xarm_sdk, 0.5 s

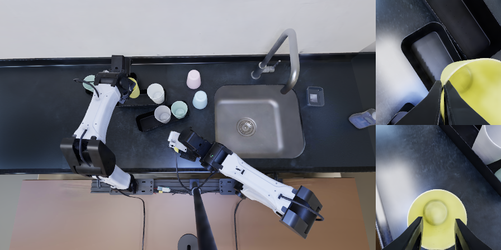R 180 16 121, 23 46 -86, 93 -35 6, 32. L 414 276 139, 27 30 -92, 85 -52 8, 5. Camera 89 -20 875, 23 1 -97, 0 -100 -2
right.set_servo_cartesian([180.5, 15.8, 121.4, 175.8, -30.6, 71.6])
right.set_gripper_position(291)
left.set_servo_cartesian([413.8, 275.9, 138.9, 174.8, -23.1, 60.8])
left.set_gripper_position(44)

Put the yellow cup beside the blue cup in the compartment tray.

right.set_servo_cartesian([154.1, 27.1, 131.2, 172.7, -37.0, 80.2])
right.set_gripper_position(295)
left.set_servo_cartesian([395.8, 246.9, 147.7, 173.6, -25.3, 60.4])
left.set_gripper_position(0)
